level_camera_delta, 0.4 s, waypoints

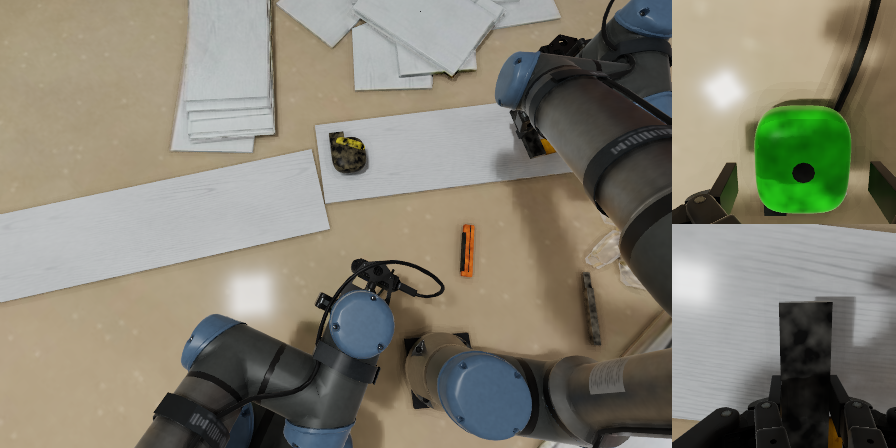R 432 677 385, 0 100 0, 97 0 25, 32. L 31 713 -15, 0 100 1, 89 0 -45, 87. Camera 761, 0 97 24, 100 0 0

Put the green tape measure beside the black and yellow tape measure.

R502549523500514500468 L501538500500500500501
